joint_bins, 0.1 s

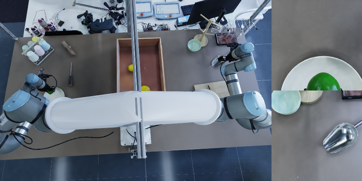R joints 91 -95 100 -80 137 11, 490 -787 241, 17 5 -99, -3 -100 -5, 88. L joints -65 -71 -98 -125 -131 -34, 365 734 91, 0 0 -100, -2 -100 0, 53. Camera -170 -5 1633, 31 -1 -95, -6 -100 0

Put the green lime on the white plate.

128 128 128 128 128 128 255 130 127 131 124 129 125 36
